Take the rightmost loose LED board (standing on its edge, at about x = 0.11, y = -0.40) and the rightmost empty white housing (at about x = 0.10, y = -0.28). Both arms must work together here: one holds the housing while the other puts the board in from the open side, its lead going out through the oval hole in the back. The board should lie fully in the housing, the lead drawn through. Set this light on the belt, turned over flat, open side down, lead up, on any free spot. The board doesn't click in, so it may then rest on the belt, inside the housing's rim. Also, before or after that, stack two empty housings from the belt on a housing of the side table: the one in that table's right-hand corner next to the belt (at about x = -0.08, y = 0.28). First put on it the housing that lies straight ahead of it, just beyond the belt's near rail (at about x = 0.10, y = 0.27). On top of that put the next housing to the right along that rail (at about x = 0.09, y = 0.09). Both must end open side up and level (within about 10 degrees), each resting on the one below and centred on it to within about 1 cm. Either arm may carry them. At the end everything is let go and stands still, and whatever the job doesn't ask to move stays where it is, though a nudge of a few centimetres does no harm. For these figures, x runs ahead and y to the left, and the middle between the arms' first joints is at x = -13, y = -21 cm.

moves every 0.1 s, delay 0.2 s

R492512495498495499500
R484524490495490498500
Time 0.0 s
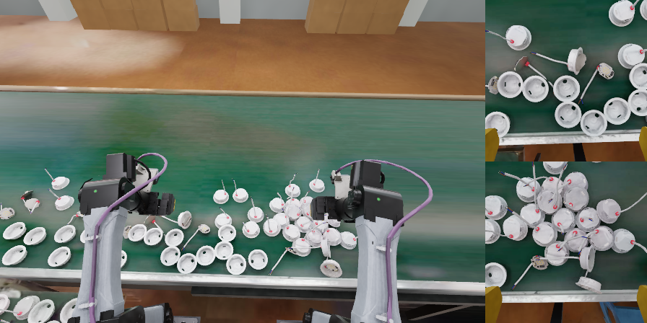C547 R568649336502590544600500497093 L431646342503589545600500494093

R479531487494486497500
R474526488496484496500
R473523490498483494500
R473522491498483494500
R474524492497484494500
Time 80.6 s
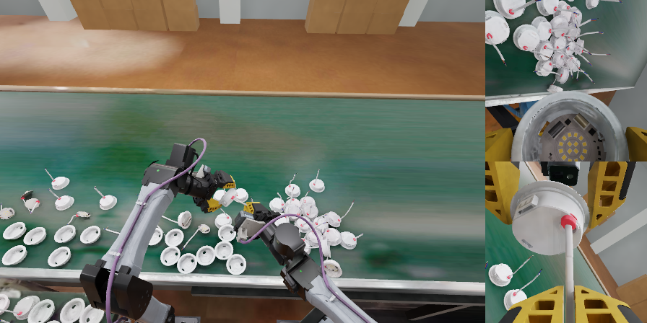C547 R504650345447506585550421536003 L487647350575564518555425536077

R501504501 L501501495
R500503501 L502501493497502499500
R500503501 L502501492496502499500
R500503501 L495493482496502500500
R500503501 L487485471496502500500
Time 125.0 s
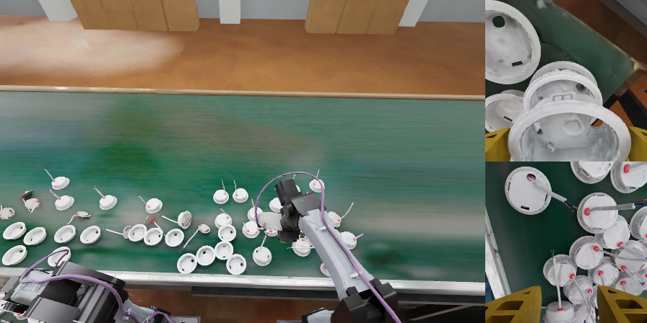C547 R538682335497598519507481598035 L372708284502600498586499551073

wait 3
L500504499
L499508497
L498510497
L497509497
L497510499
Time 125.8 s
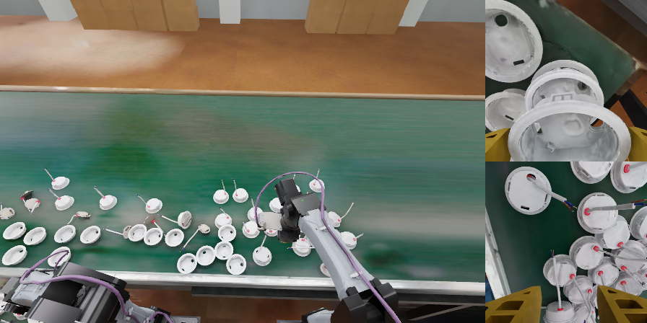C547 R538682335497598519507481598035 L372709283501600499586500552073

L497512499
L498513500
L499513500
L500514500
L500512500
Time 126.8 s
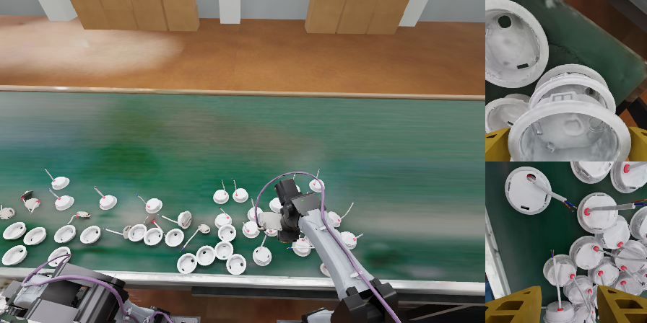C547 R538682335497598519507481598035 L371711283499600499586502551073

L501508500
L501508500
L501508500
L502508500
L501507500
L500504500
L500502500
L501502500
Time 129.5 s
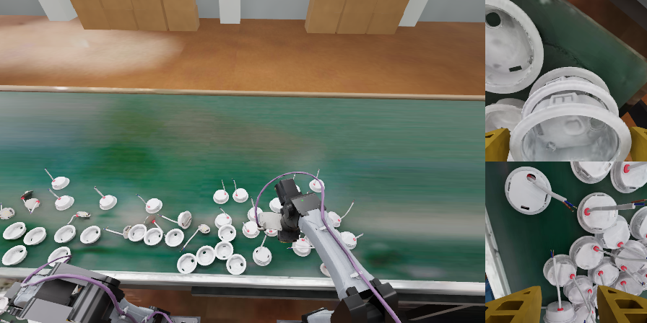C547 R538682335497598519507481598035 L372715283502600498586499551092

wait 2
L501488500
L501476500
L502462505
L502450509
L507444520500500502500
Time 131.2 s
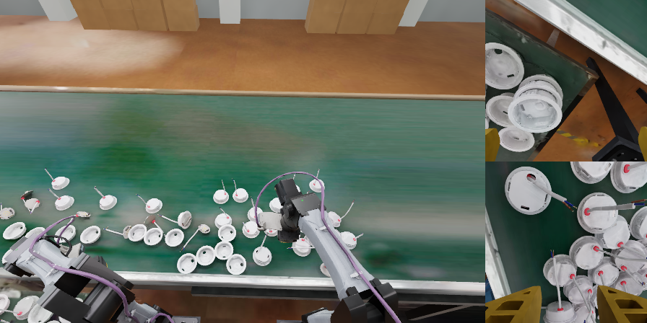C547 R538682335497598519507481598035 L376692299502600498586499550092

L504485503
L504485503
L504485503
L504485503
L504485503
L503487502
L502492500
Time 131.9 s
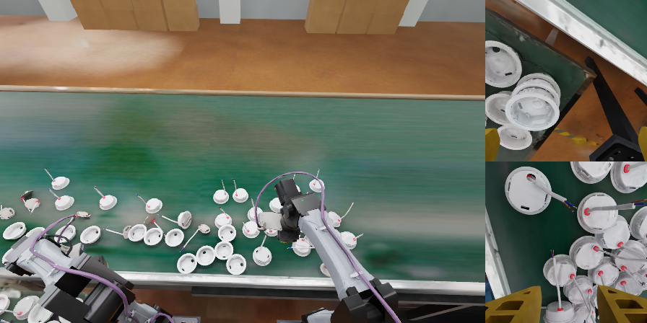C547 R538682335497598519507481598035 L377691300502600498586500551092

L501498499
hold
hold
hold
hold
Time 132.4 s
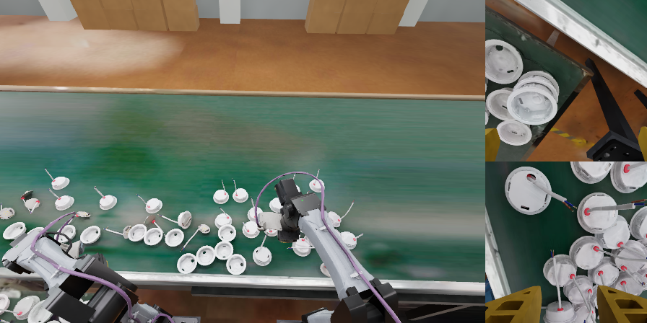C547 R538682335497598519507481598035 L377688300501600499586500552092

hold
hold
hold
hold
hold
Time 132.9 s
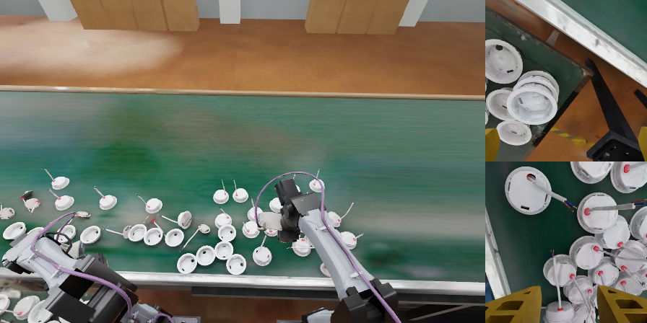C547 R538682335497598519507481598035 L377688300501600499586500552092

hold
hold
hold
hold
hold
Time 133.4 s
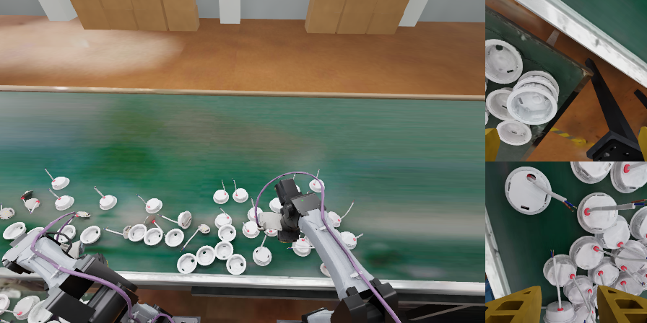C547 R538682335497598519507481598035 L377688300501600499586500552092

done
